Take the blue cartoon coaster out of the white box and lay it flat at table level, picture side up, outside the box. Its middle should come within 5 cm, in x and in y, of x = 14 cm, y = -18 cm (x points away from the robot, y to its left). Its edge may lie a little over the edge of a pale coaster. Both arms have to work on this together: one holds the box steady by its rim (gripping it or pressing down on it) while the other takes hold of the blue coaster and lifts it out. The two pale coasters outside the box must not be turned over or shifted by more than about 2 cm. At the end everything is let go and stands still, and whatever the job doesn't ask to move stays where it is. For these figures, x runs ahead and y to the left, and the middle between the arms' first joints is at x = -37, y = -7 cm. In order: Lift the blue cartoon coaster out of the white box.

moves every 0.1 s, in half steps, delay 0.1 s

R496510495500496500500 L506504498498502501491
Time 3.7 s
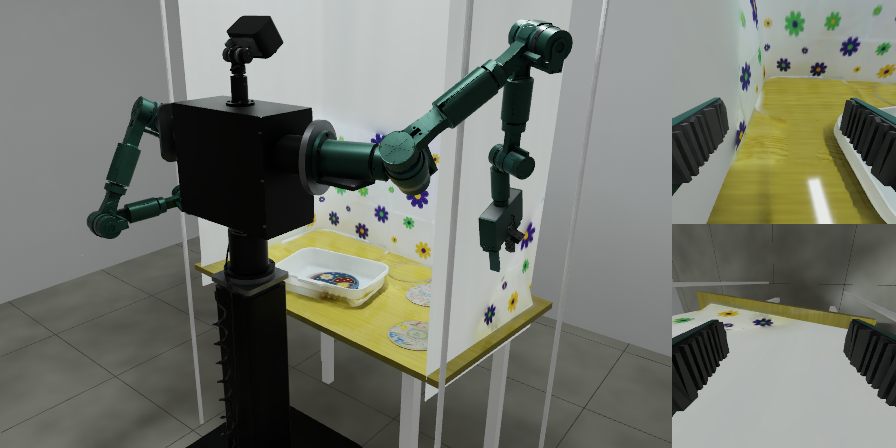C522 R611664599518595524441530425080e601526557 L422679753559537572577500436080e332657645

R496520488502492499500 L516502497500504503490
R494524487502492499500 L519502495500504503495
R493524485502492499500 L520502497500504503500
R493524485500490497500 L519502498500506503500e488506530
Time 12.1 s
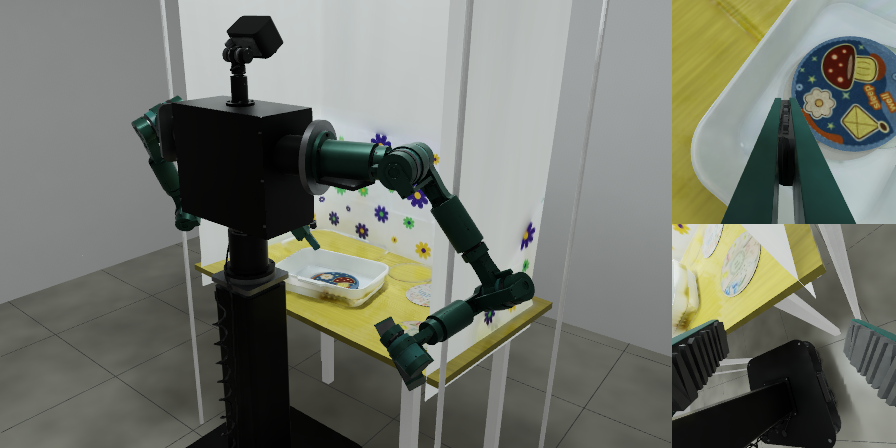C522 R545717560519568571545559433080e590662542 L484714736554584507506505400000e376667717

R485502523 L518498493498506501500
R486502524503502497500 L518500493498506501500
R488502523505502496500 L517500492500506500500
R488502523 L517498492500508500500
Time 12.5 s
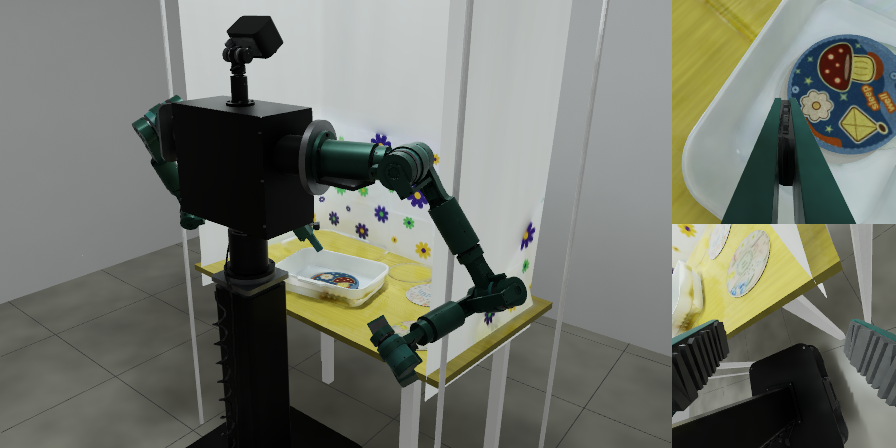C522 R543718565521565573545560434080e586664544 L486716735553585504503504400000e380666719

R487502526503500497500 L516498495498508501500
R487500526 L516498495498506501500
R487500526503502497500 L518498493498506501500
R490500526 L518498493498506501500
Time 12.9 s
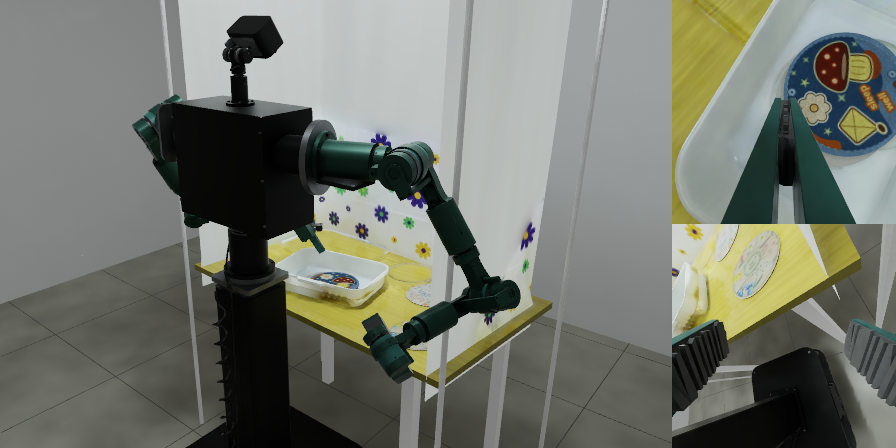C522 R541718570523563574546560435080e584665547 L488717734551586501498502400000e383665721

R489502527503500497500 L518498493498506501500
R487502526505500496500 L517500492498506501500
R488500523 L516498495498506501500
R490500523503502500500 L512496496
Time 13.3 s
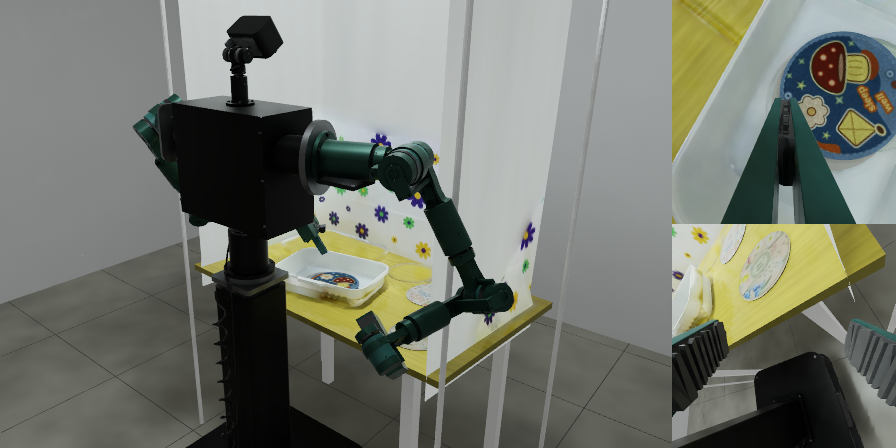C522 R539719576525561575547561436080e581667550 L490718734549587497494500400000e386664722

R491500528504502499500 L509494495
R491500528e486506524 L506494495
R491500528502502499500e486504524 L507494497
R490498526 L507496497
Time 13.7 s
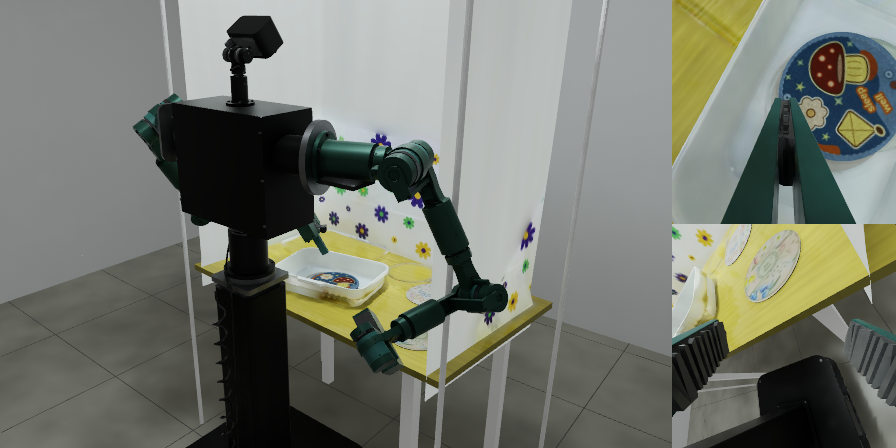C522 R537719582526559576547561436080e579667553 L491717734549587497494500400000e387663722

R490498526503500497500 L503496497
R491500528
R492500525502502499500
R492498525
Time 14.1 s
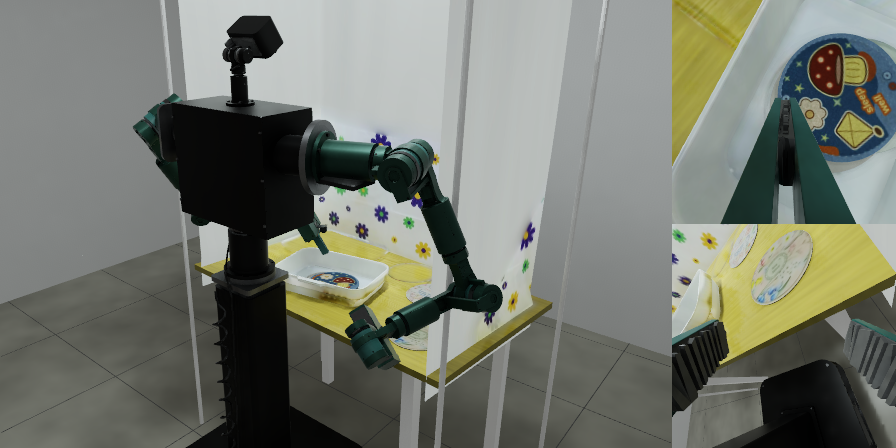C522 R536719587528558577547562437080e578668556 L491717733549587497494500400000e387663722

R493498526503502500500
R494498525
R500500500500500500500
R500500500
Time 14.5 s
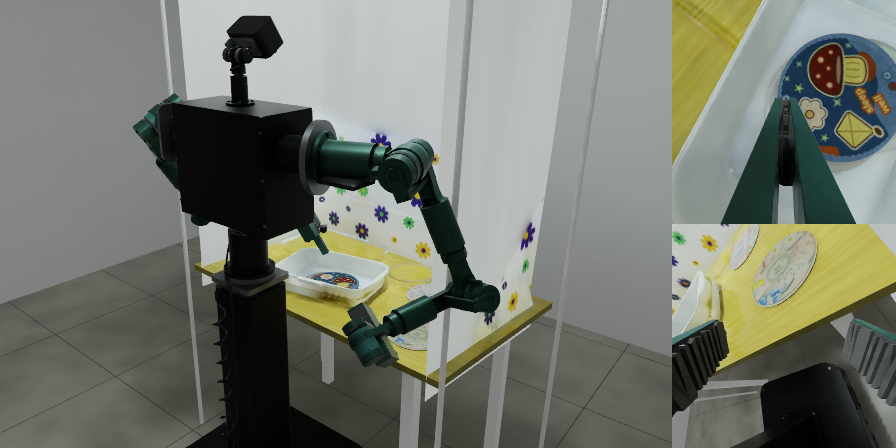C522 R536719587529558576546561436080e577668557 L491717733549587497494500400000e387663722

R496502495
R498500491
R499500496
hold
